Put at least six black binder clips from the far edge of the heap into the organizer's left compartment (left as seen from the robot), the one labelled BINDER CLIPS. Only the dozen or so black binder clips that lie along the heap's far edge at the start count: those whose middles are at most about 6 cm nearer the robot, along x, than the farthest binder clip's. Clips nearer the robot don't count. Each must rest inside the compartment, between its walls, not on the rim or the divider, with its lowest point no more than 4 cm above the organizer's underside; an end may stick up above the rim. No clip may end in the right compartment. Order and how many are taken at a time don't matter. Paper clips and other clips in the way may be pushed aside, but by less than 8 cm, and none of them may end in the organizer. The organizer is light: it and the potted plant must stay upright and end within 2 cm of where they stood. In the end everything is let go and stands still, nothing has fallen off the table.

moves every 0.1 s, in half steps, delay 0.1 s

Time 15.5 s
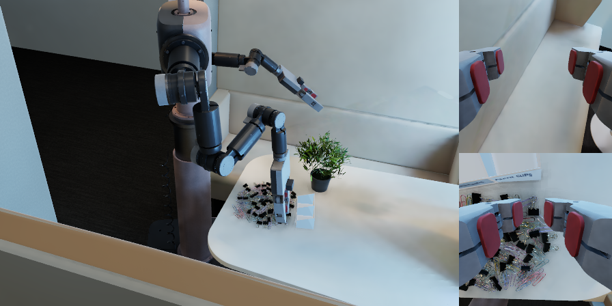C533 R551796602510599496469499405038e494716577 L611779796576565504504501400105e472719792 E500561

hold
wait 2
R504510498503500510500
R506520496507502522500
R508518496505502514494
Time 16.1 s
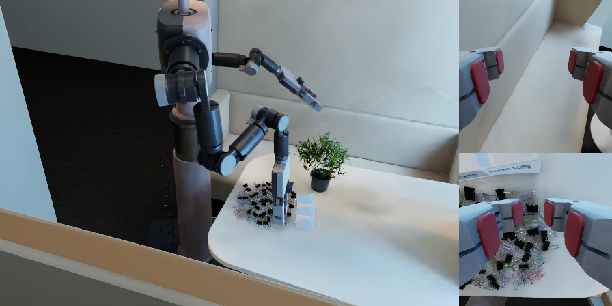C533 R550799601503600497469499405038e495715577 L612779796576565504504501400105e472719792 E500561

R504516498502500502494
R500514500
R498512500
R500506500
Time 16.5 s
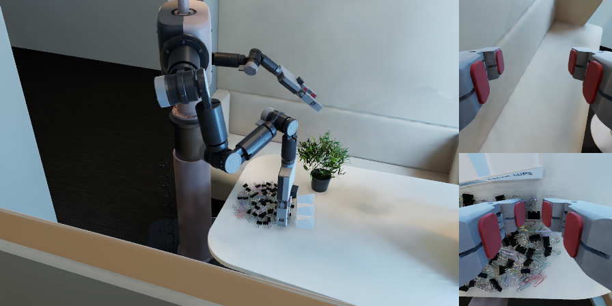C533 R552801602501600499469500405031e499713577 L611779796576565504505501400105e472719792 E500561

R500504500
R500504500500500500495
R500504500
R500504500500500500493
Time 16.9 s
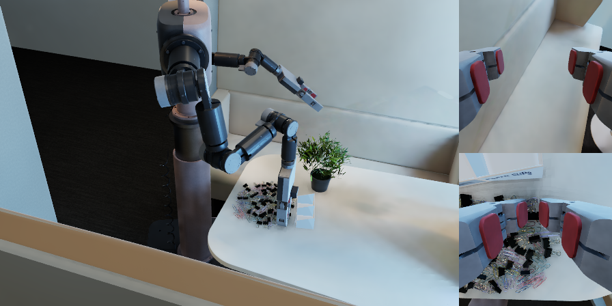C533 R552802602501600499469500405025e499713577 L611779796576565504505501400105e472719792 E500561

R500504500500500500490
hold
hold
hold
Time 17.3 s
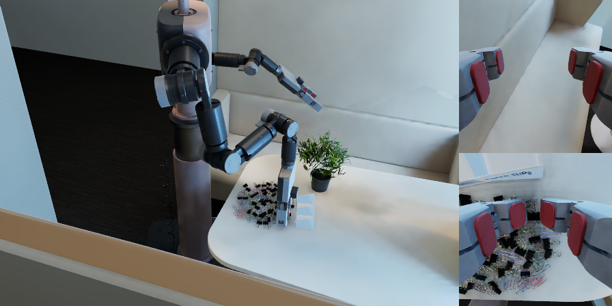C533 R552803602501600499469500405017e499713577 L611779796576565504505501400105e472719792 E500561

hold
R500490500
R500480500
R500462500
R502448500
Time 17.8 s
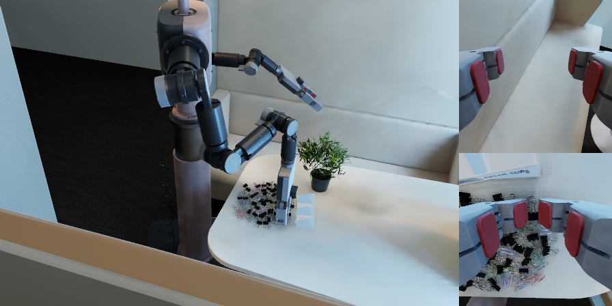C533 R551800601500600499469499405017e500713577 L611779796576565504505501400105e472719792 E500561

R504450502
R502456502
R502476502
R502496502
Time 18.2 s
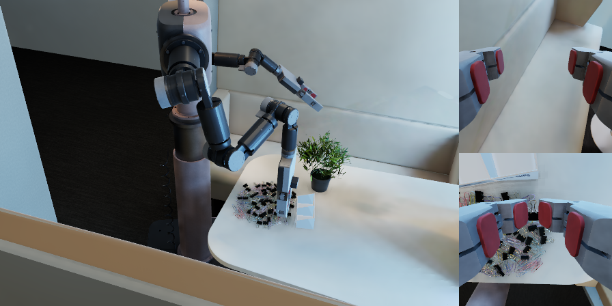C533 R551790601500600499469499405017e502712578 L611779796576565504505501400105e472719792 E500561

hold
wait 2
R517498519498498496500
R534498540499494490500
R555496561497488484500
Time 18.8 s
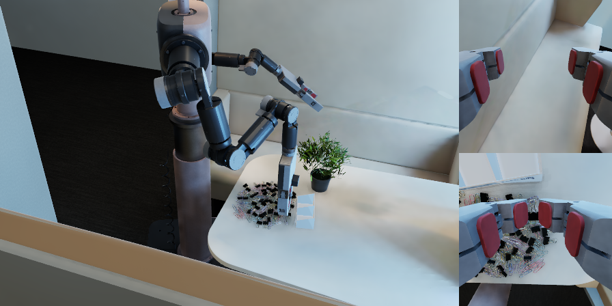C533 R554790604503600498470499405017e503711580 L611779796576565504505501400105e472719792 E500561

R566498572495486482500
R571500568497486482500
R569504558497488484500
R550512537497492488500
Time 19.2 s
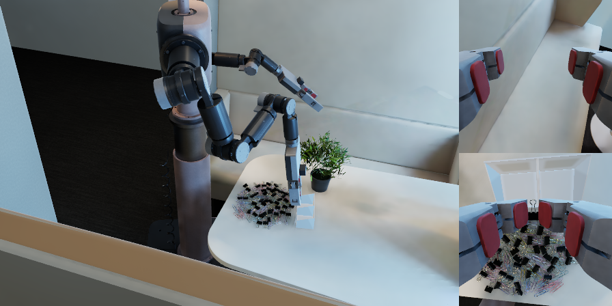C533 R567790617516599497479500402017e507710586 L611779796576565504504501400105e472719792 E500561

R531516522498494492500
R512520509
R502520500
R500516500500500500512
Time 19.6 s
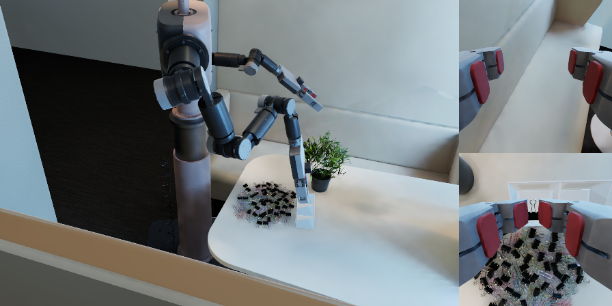C533 R574793622521598497482501402017e508709588 L611779796576565504505501400105e472719792 E500561

R500510500500500500512
R498504500
R500502500
hold
